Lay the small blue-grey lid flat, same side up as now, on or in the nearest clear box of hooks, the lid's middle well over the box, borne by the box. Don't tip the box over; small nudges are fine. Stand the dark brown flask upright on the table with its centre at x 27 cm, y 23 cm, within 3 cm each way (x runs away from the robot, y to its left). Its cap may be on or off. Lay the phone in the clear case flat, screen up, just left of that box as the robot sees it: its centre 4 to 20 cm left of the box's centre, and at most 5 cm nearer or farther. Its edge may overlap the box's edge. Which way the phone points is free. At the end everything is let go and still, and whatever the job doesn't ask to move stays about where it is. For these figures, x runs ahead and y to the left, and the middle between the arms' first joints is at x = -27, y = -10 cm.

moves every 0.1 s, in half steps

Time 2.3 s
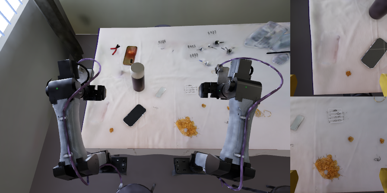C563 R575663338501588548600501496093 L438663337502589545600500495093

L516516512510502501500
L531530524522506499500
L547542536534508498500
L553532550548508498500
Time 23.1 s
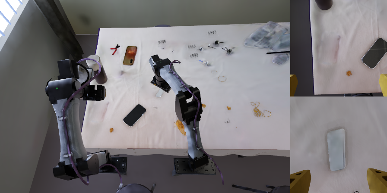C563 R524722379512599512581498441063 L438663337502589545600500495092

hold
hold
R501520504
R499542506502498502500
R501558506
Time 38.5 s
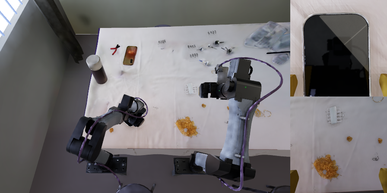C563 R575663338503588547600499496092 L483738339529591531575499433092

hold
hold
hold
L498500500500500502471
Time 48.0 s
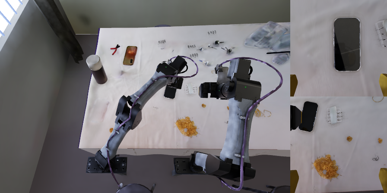C563 R575663338503588547600499496092 L533704376511591540596500473092

L502504500
L502504500
L502504500
hold
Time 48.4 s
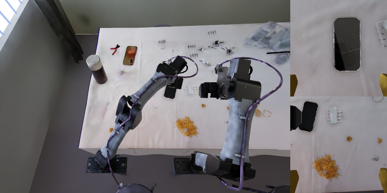C563 R575663338503588547600499496092 L533704376511591540596501473092

hold
hold
hold
hold
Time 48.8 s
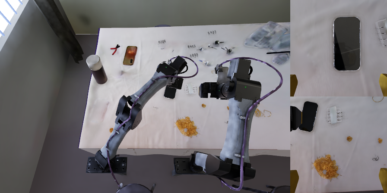C563 R575663338503588547600499496092 L533704376511591540596501473092

done
